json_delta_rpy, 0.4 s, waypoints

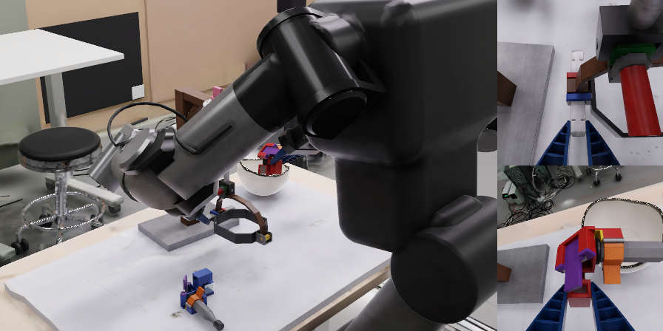R 447 -228 135, 73 13 -67, -7 -96 -27, 22. L 418 42 89, 0 -71 -71, -100 0 0, 14. Camera -554 884 768, 65 -65 -40, -71 -70 0

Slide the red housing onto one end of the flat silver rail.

{"right": {"position": {"x": -2.8, "y": 20.1, "z": -14.6}, "rotation": {"roll": 14.1, "pitch": 15.3, "yaw": -13.8}, "grip": 0.00}, "left": {"position": {"x": -0.1, "y": 0.1, "z": 0.1}, "grip": 0.00}}
